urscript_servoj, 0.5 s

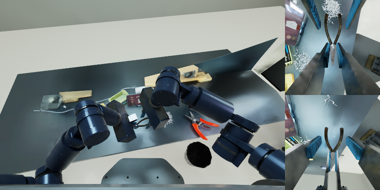R joints 144 -110 28 68 51 -97 -41, 402 -13 102, -10 24 -97, -92 -40 0, 55. L joints -90 -111 153 -112 8 105 8, 382 36 99, 17 -40 -90, -92 -39 0, 14. Torso joints 555. Base. Head 0 57. Camera 157 -1 720, 54 0 -84, 0 -100 0
servoj([2.5201, -1.9239, 0.4917, 1.1816, 0.8911, -1.6901, -0.7095]) # right
rq_move(103) # right
servoj([-1.5714, -1.9341, 2.6751, -1.9588, 0.1326, 1.8242, 0.1403]) # left
rq_move(216) # left
set_torso([0.555])
set_base([0.000, 0.000, 0.0000])
set_head([0.0001, 0.9992])

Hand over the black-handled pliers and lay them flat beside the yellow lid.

servoj([2.5934, -1.8538, 0.5863, 1.2915, 0.9598, -1.8228, -0.7090]) # right
rq_move(106) # right
servoj([-1.5708, -1.9328, 2.7046, -2.1773, 0.2064, 2.0451, 0.0607]) # left
rq_move(255) # left
set_base([0.000, 0.000, -0.0001])
set_head([0.0002, 0.9982])
